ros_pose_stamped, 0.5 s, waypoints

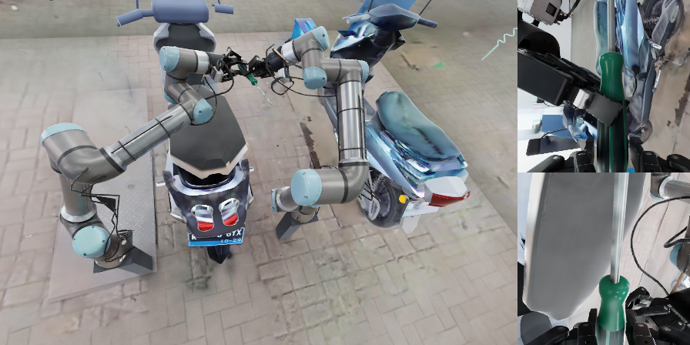R 431 -225 1114, 32 70 -64, -21 71 67, 32. L 473 -210 1115, 24 -91 -34, -9 33 -94, 42. Camera -338 14 1728, 45 -23 -86, -25 -96 13
right_pose: {position: {x: 0.4306, y: -0.2250, z: 1.1136}, orientation: {x: -0.039, y: 0.906, z: 0.376, w: 0.190}}
right_gripper: {position: 0.0324}
left_pose: {position: {x: 0.4732, y: -0.2103, z: 1.1149}, orientation: {x: -0.104, y: 0.813, z: -0.568, w: 0.073}}
left_gripper: {position: 0.0415}

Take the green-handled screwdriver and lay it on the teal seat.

right_pose: {position: {x: 0.4306, y: -0.2250, z: 1.1136}, orientation: {x: -0.039, y: 0.906, z: 0.377, w: 0.190}}
right_gripper: {position: 0.0000}
left_pose: {position: {x: 0.4686, y: -0.1904, z: 1.1215}, orientation: {x: -0.106, y: 0.813, z: -0.568, w: 0.074}}
left_gripper: {position: 0.0876}
